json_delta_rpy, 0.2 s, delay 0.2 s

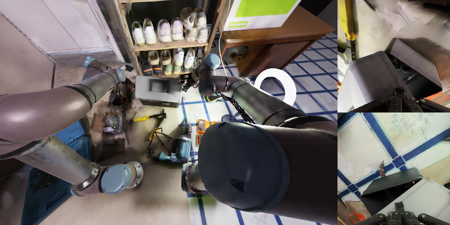R 589 -79 201, 22 36 -91, -90 43 -6, 0. L 619 316 192, 11 -65 -75, 87 43 -25, 0. Camera 77 -3 770, 47 5 -88, 5 -100 -3

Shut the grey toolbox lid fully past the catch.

{"right": {"position": {"x": 6.3, "y": -0.7, "z": -6.4}}, "left": {"position": {"x": 6.2, "y": -0.8, "z": -6.4}}}
